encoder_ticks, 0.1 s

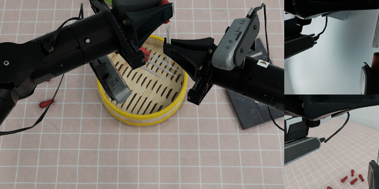R joints 27 64 -52 85 32 -79, 254 -37 348, 50 85 -15, 83 -52 -19, 5. L joints -33 75 -73 -81 31 -115, 278 -18 417, 43 -90 -6, 86 43 -29, 10. Camera -14 6 865, 35 1 -94, -3 -100 -2
2356,2777,1457,3014,2406,1151,5,1667,2903,1219,1130,2402,737,10

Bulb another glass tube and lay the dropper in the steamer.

2357,2789,1455,3022,2396,1149,0,1663,2910,1222,1114,2386,745,0
